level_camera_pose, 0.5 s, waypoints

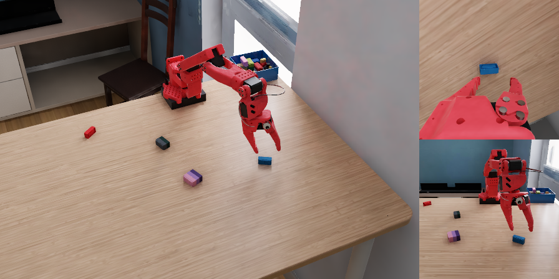R 123 811 934, 14 97 -19, 98 -16 -9, 42. Camera 857, 0 64 77, 100 0 0
R531703484514597481598484491042

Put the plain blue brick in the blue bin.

R530710484512598484599487491043
